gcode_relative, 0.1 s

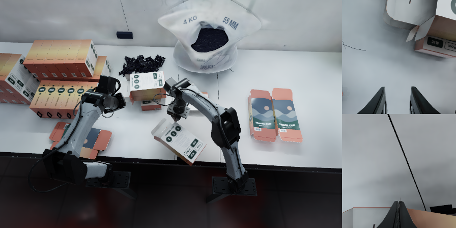R 292 -14 118, -13 12 -98, -34 -94 -7, 1. L 314 266 209, 49 -3 -87, 33 -92 22, 25. Camera -171 -16 987, 49 3 -87, 5 -100 -1

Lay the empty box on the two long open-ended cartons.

T1 G91 G1 X1.6 Y-11.9 Z1.4 A-0.1 B0.0 C-2.5 S0.1
T2 G91 G1 X0.0 Y0.0 Z0.0 A0.0 B0.0 C0.0 S25.6
